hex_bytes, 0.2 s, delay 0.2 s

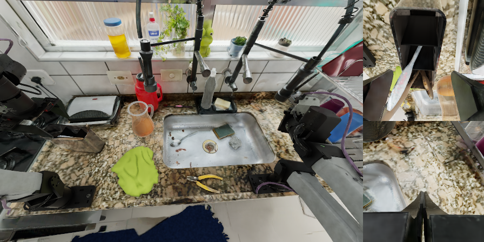R 478 433 348, 40 30 86, 91 -19 -36, 0. L -452 398 272, -3 100 0, 7 1 100, 87. Camera 561, 3 79 61, 100 -3 0

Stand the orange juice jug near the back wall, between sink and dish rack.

8376B17808A1810820FFF800800800800800800000
